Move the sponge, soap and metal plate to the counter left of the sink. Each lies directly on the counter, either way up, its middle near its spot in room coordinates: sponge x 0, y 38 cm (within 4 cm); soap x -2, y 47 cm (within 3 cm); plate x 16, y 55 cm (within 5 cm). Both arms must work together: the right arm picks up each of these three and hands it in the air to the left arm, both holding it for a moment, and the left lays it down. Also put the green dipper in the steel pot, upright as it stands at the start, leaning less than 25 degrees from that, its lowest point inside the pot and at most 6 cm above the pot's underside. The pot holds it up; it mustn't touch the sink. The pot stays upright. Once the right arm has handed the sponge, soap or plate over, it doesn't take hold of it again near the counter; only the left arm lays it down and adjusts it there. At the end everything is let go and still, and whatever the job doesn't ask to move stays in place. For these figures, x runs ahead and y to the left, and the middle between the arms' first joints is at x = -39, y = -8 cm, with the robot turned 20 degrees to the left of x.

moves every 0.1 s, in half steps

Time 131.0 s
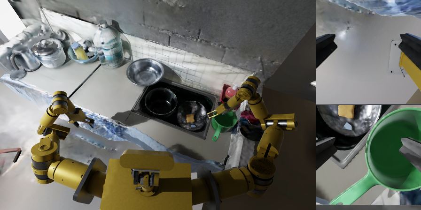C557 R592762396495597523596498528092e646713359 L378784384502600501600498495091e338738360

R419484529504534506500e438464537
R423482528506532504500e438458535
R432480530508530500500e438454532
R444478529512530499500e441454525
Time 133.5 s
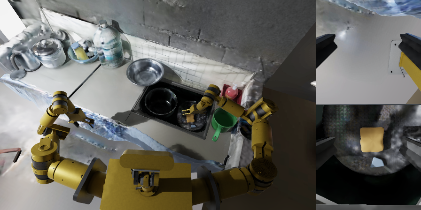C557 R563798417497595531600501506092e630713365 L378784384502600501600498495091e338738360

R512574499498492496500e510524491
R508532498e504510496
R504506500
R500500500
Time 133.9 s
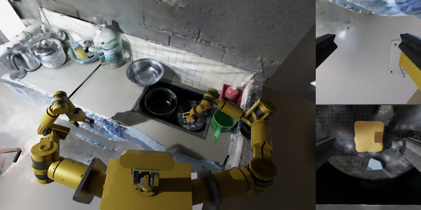C557 R564805416497595530600500509092e631716364 L378784384502600501600498495091e338738360

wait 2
R501524510e498512498
R499568526502500500500e490534495
R501580522e488540493
R502546502e492522496
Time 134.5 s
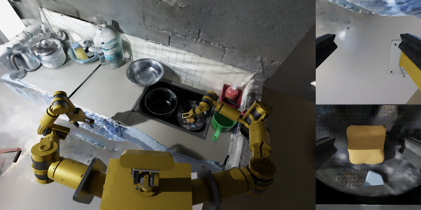C557 R565815421498595531600500508092e630720363 L378784384502600501600498495091e338738360

R500514496
hold
hold
hold
hold
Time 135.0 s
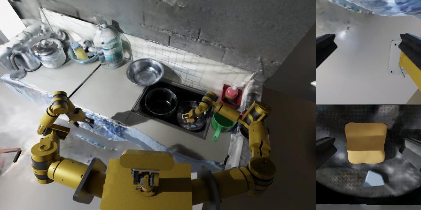C557 R565816421498595531600500508092e629721363 L378784384502600501600498495091e338738360

R500500500502500498460
R500500500502500498460
R498500500500500500460
R500500500500500500460
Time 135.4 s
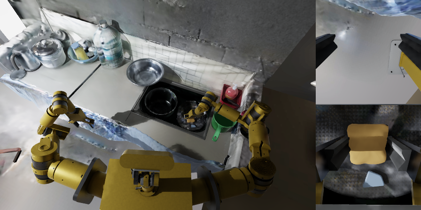C557 R565816421498595532600499508054e629721363 L378784384502600501600498495091e338738360

R502500500500500500460
R502500500500500500460
R500500500500500500460
R500498500500500500460
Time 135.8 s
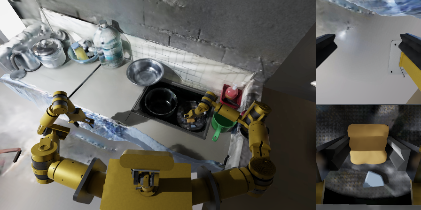C557 R565816421498595532600499508053e629721363 L378784384502600501600498495091e338738360

R500488498
R500476498
R500470500
R500470500
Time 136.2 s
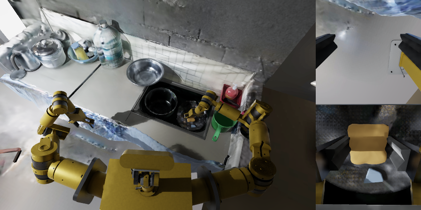C557 R565812420498595532600499509052e629719364 L378784384502600501600498495091e338738360

R500470498
R500472498
R500470500
R500470500
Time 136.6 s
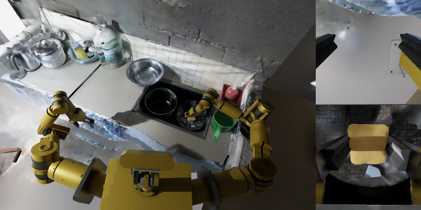C557 R565806420498595532600499509052e630716365 L378784384502600501600498495091e338738360

R500470500
R500470498
R500470498
R500470500
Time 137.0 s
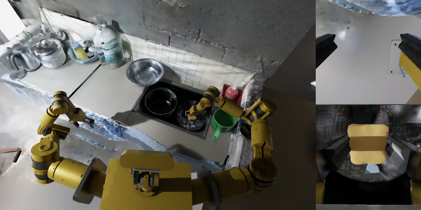C557 R565800419498595532600499509052e630713365 L378784384502600501600498495091e338738360

R500482500
R500492502
hold
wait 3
R474478501498500504490e486490507
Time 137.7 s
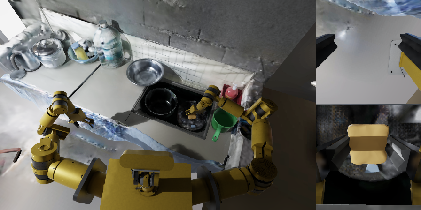C557 R564798419498595532600499508052e628711366 L378784384502600501600498495091e338738360

R404420499493500516490e447464521
R325344484486496529490e404428533
R269282451480486537490e371396529
R352356462489488523490e417430515
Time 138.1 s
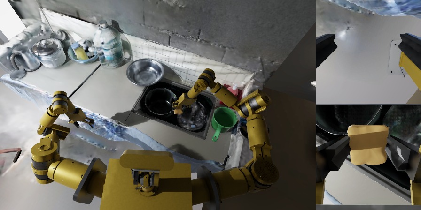C557 R531768413478596520597520511052e612697370 L378784384502600501600498495091e338738360

R364356437489486521490e420428502
R348330398479480525490e409414493
R373356413487480521490e425426490
R450440463496492508490e468468494
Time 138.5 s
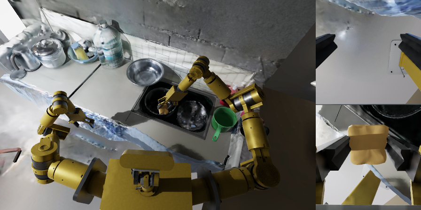C557 R507741397464593507592535519052e598684370 L378784384502600501600498495091e338738360

R488488493
R498500500
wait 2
L512498505502504498500e504500504
L549496519506514492500e519500513
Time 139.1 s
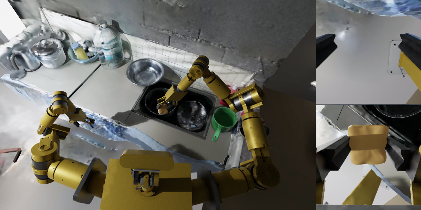C557 R506740397463593507592535520052e597684370 L379784384503600501600498494091e338738360

L596488537511528483500e535500524
L639476548517540477500e554498535
L677462556523550473500e570494542
L705442555528560470500e583486545
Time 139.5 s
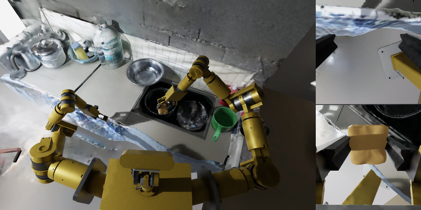C557 R506740397463593507592535520052e597684370 L412778396523597511590483459091e351737367

L723422546536564470500e591480545
L732404533542566470500e599474543
L731392515544568471500e602468538
L720382496547564475500e600464533
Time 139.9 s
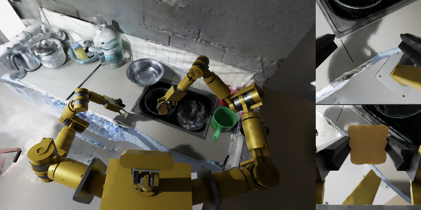C557 R506740397463593507592535520052e597684370 L460758402552583522555488417091e370732375

L701380479547558477500e594460527
L670388467543552480500e581464518
L640402462537544484500e569468512
L602426464527532488500e552474507
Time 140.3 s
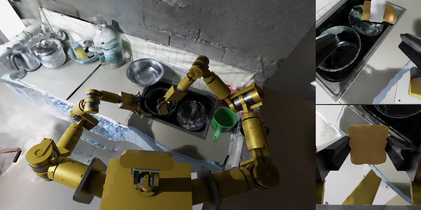C557 R506740397463593507592535520052e597684370 L493736397570568522521510403091e385725379

L557458477518518493500e530484502
L523484489508506498500e512494501
L504498498
hold
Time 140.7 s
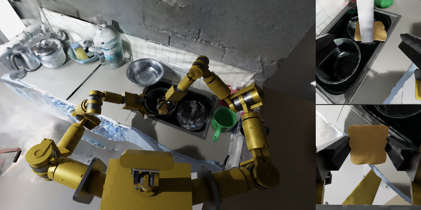C557 R506740397463593507592535520052e597684370 L498732395572565522516515403091e389724379

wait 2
L520516505e510510495
L557548511500496500500e529530484
L565560508e533536480
L532538496e515522489
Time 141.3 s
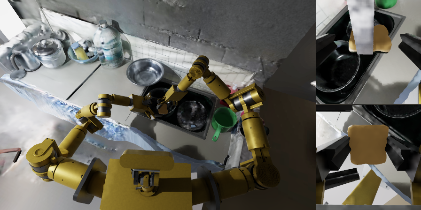C557 R506740397463593507592535520052e597684370 L507739397572565524518516403091e393727377

L506512496
hold
hold
hold
L500500500500500498460
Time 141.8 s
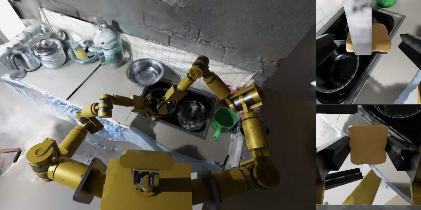C557 R506740397463593507592535520052e597684370 L508740396572565524518515403086e394728377

L500500500500500498460
L500502500500500500460
L500500500502500500460
L500500500502500500460
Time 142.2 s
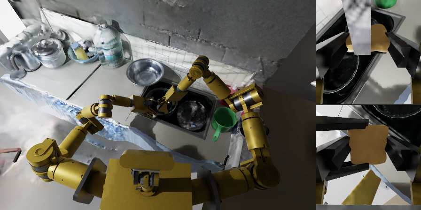C557 R506740397464593507592535520052e597684370 L508740396572565524519515403055e394729377

L500500500500500500460
L500500500500500500460
hold
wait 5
R500500500500500500522
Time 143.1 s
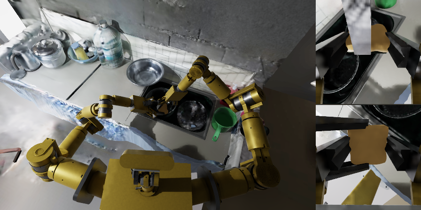C557 R506740397464593507592535520052e597684370 L508740396572565524518516403055e394729377

R500500500500500500522
R500500500500500500520
R500500500500500500505
hold
